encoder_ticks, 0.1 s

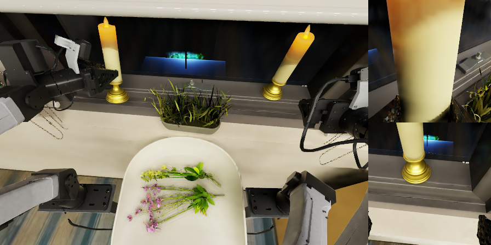R joints -42 28 45 -58 -35 -27, 190 -349 240, 84 1 -54, 1 -100 -1, 94. L joints 3 58 36 -3 43 10, 312 207 231, 68 -66 -31, -66 -74 13, 40. Camera -79 -23 573, 54 2 -84, 2 -100 -1
1568,2369,2558,1392,1647,1745,94,2079,2710,2459,2015,2543,2164,40

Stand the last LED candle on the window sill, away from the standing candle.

1568,2369,2558,1392,1647,1745,94,2071,2698,2438,2159,2568,2100,0
